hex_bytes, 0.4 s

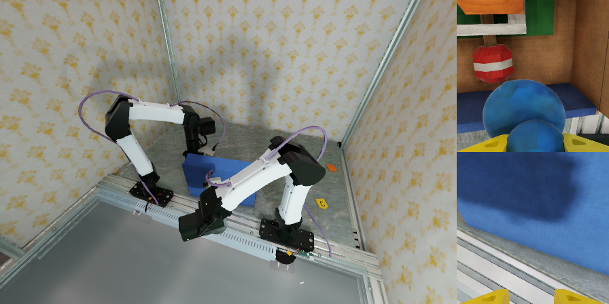R -58 571 416, -14 54 83, 99 1 16, 24. L -146 583 606, 6 97 -23, -19 -22 -96, 23. Camera 710, 0 64 77, 100 0 0

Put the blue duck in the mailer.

7F68047FC8067FD807C188038018047F57FC807CA0
